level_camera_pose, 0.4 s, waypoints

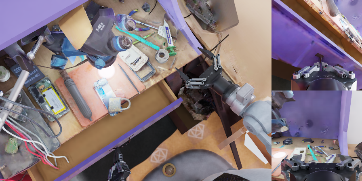R 164 919 349, -66 23 72, 74 -1 68, 101. L -65 1102 68, -9 45 89, 62 -67 40, 6. Camera 1025, 0 97 25, 100 0 0
R541730337434523572574499568101 L484776267491545589562433540006

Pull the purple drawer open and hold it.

L496776248491546588562433541000
